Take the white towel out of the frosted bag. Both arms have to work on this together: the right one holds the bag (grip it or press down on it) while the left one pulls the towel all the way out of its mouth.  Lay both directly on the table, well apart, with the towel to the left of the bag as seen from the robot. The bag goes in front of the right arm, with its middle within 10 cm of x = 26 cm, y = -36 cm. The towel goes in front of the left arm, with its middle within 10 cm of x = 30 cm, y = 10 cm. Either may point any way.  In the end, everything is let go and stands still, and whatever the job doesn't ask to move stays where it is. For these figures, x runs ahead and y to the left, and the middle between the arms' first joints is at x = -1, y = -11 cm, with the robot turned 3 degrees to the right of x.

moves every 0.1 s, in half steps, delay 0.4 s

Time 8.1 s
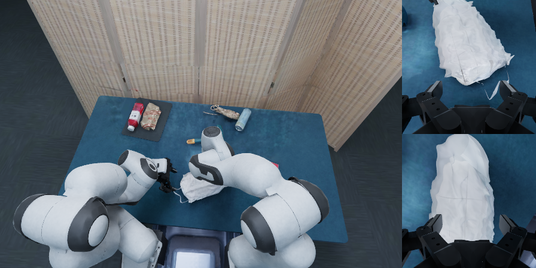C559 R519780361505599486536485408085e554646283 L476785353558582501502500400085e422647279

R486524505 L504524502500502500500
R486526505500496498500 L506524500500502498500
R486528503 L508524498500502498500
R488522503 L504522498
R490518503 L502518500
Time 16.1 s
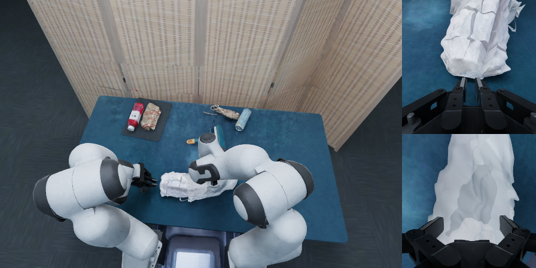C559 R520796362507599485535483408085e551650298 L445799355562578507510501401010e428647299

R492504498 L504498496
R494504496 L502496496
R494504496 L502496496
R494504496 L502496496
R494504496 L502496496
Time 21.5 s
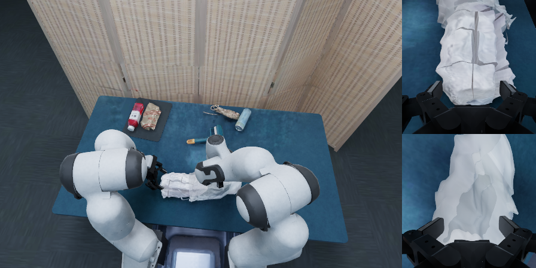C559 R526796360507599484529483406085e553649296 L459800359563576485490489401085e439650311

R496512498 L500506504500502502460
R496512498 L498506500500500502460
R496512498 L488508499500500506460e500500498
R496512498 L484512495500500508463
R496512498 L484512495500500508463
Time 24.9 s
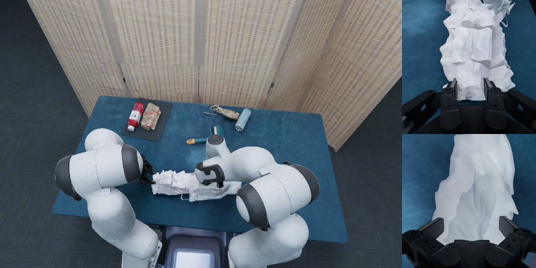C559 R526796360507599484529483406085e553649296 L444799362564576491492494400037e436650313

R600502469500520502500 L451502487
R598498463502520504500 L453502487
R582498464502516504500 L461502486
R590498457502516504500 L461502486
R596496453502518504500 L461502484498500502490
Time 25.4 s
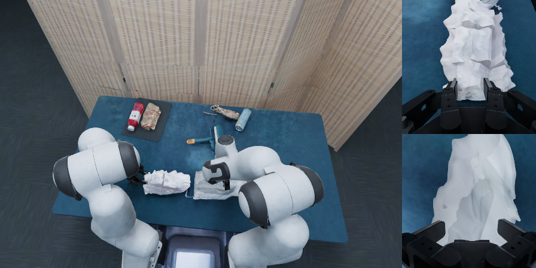C559 R537798359505598482517481403085e555649296 L434798362564576493494495400036e434651314

R580496458502514504500 L465502484
R582496456502516504500 L467502484
R576494458502514504500 L471502484
R572494460504514504500 L473502483
R556492467504510504500 L475502483
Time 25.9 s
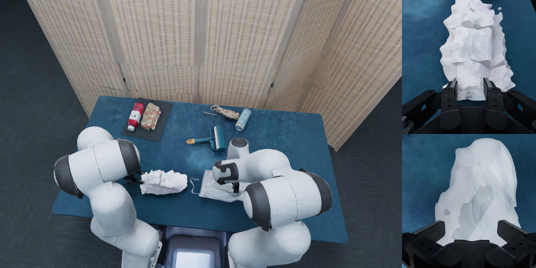C559 R550799356503598481505481402085e558648293 L430798362565576493494496400036e433652316

R549490471504508504500 L477502483
R543490474506506504500 L479502485
R543490476506504504500 L479502485
R541490478506504504500 L481502485
R537488478506504504500 L487502487
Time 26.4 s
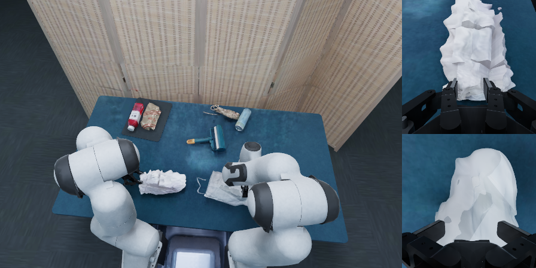C559 R561800350501598480496480402085e561647290 L428798362565576493495496400036e433652316

R533488482506502504500 L495504490
R531488482506502502500 L502502494
R531488482506502502500 L504502498
R529488482506502502500 L504502498
R525486489506500502500 L504502498
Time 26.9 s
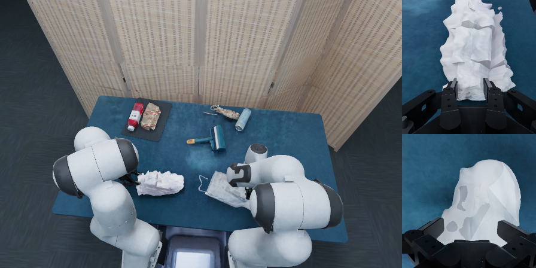C559 R565800348499598479491479403085e562647288 L425798360564577493494495400036e432652316

R520486493508498502500 L504502498
R518484495508496502500 L504502498
R516484495508496502500 L504502498
R516486495508496502500 L504502498
R514486495506496502500 L504502498
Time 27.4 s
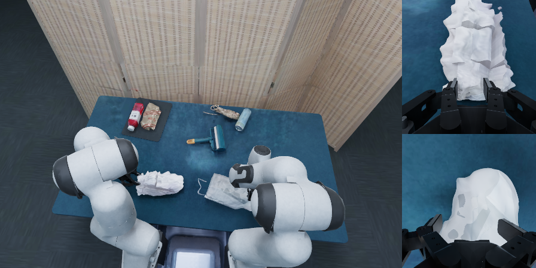C559 R568800346498598479488479403085e563647287 L425798360564577492494495400036e432652316

R510488495 L504502498
R504492498 L504502498
L504502498
L504502498
L504502498
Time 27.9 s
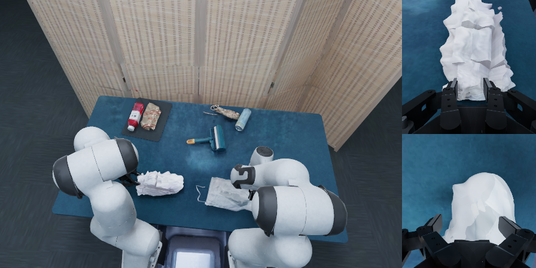C559 R570799346498598481489481402085e563646285 L425798360564577492494495400036e432652316

R498502504 L504502498
R498502504 L504502498
R498502504 L504502498
R498502504 L504502498
R498502504 L504502498
R498502504 L504502498
R498502504 L504502498
R492492502 L504502498
R486480503 L504502498
R460468500500498500500 L504502498
R434456496498496500500 L504502498
R423454492 L504502498
R409460487500500500500 L504502498
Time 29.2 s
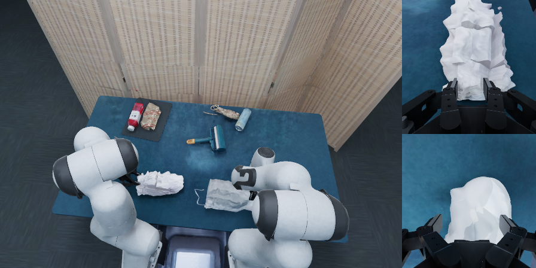C559 R570798345498598482490482402085e562646282 L425798360564577492494495400036e432652316

R403468485500500500500 L504502498
R409478481 L504502498
R409494477498502502500 L504502498
R411506475 L504502498
R431516478498504500500 L504502498
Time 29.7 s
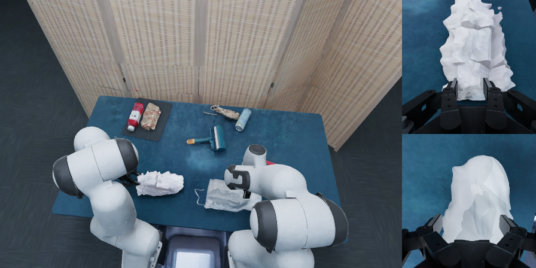C559 R560793346499598483496483402085e560645277 L425798360564577492494495400036e432652316

R449522481 L504502498
R471530486 L504502498
R483536489498506502500 L504502498
R489536487496508502500 L504502498
R491536484494506502500 L504502498
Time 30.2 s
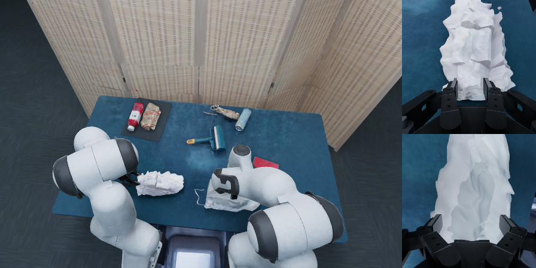C559 R545793344500599483499483401085e558645276 L425798360564577492494495400036e432652316

R499532486496506502500 L504502498
R507532486496506502500 L504502498
R527532489496506502500 L504502498
R547532489496506502500 L504502498
R566532490496506502500 L504502498
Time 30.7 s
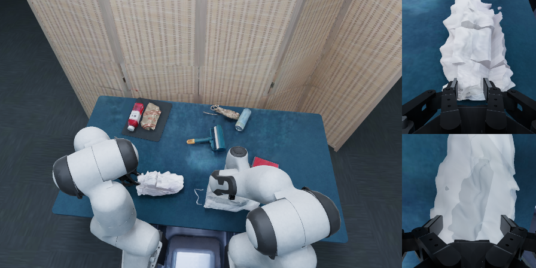C559 R543794345500599484499484401085e558646278 L425798360564577492494495400036e432652316

R578532490496504500500 L504502498
R573528488 L504502498
R563524487 L504502498
R551520485 L504502498
R543516486 L504502498
R537516486 L504502498
R535516486 L504502498
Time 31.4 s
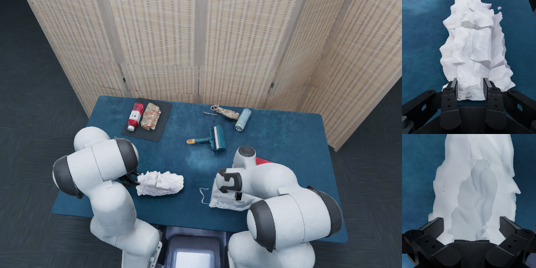C559 R552796346499599483497483401085e559646280 L425798360564577492494495400036e432652316

R527514485 L504502498
R527514485 L504502498
R529514484 L504502498
R529514486 L504502498
R525514487 L504502498
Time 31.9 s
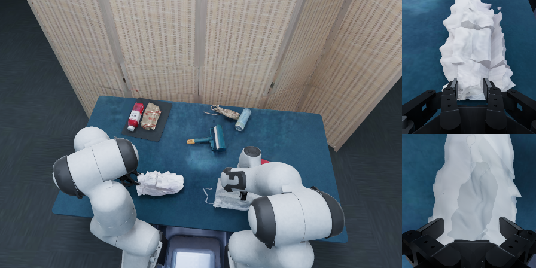C559 R557797346500599483497483402085e560646281 L425798360564577492494495400036e432652316

R521514485 L504502498
R517514485 L504502498
R513514485 L504502498
R513514485 L504502498
R513514485 L504502498
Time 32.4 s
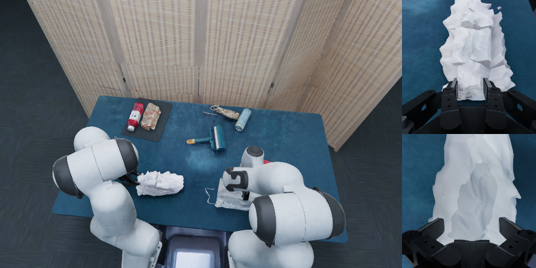C559 R560797346500599483497483402085e561646281 L425798360564577492494495400036e432652316

R513514485 L504502498
R511514485 L504502498
R509512485 L504502498
R507512486 L504502498
R507512486 L504502498
R507512486 L504502498
R507512488 L504502498
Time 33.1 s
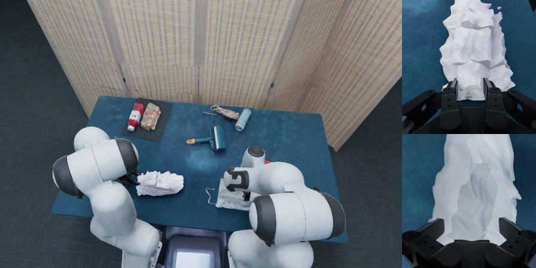C559 R561797346500599483497483401085e561646281 L425798360564577492494495400036e432652316

R507512488 L504502498
R507512488 L504502498
R507512488 L504502498
R507512488 L504502498
R507512488 L504502498
R507512488 L504502498
R507504488 L504502500500500500524
R507496488 L504502502500500500524
R507482488 L504502504500500500524
R507468488 L504502506500500500524
R507452488 L501498510502500500515
R505438490 L499494516504500500506
R502430492 L487480519
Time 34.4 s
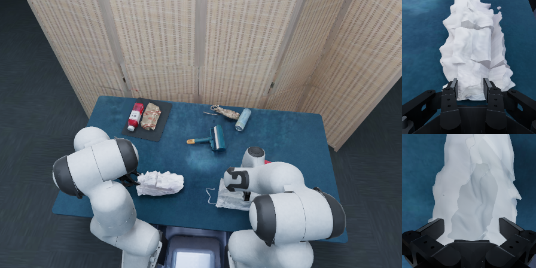C559 R561797346500599483497483401085e561646281 L425799360564576492494495400041e432652316

R502426494 L473470521
R500428496 L457450524
R500430498 L447434527506496498500
R500442500 L459434528506494496500
R500450500 L471426528506492494500
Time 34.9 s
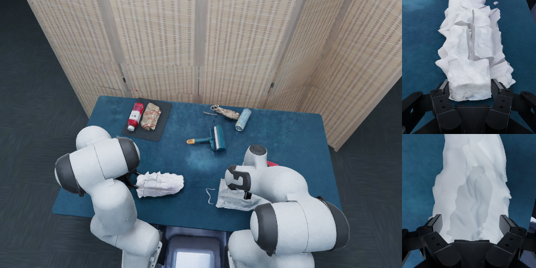C559 R562792345500598482497482402085e561645275 L425800358563577490493493401060e433652317

R498456500 L481426527506492492500
R498460500 L487426525506492492500
R498462500 L489430525506490494500
R498466500 L493440522506490494500
R498468500 L499444520506490494500
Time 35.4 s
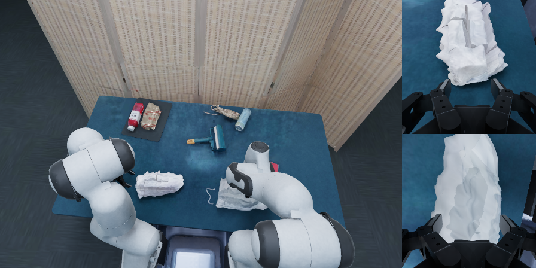C559 R562785344500598482497482402085e560646266 L416795358561578488491493401060e430651314

R498468500 L501448520504492494500
R498468500 L501448518504492494500
R498468500 L499448518504492494500
R498468500 L499448518504492494500
R498470500 L499450518506492494500
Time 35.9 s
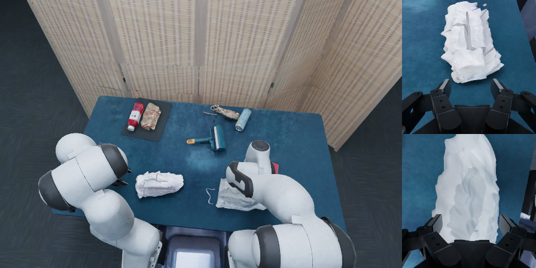C559 R562782344500598482496482402085e560646263 L413789359561578489491493401060e427649307

R498472500 L499456518506492494500
R498474500 L501460518506492494500
R498476500 L503464516504492494500
R498478500 L503468516504492494500
R498484500 L503468514504492494500
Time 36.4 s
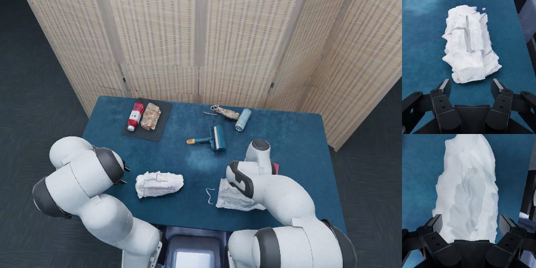C559 R562781344500598482496482402085e560646262 L413786359561578489491493401060e426648303

R498492500 L503470514504492494500
L501472514504494494500
L501478510504496496500
R498504498 L500488506
R498506498
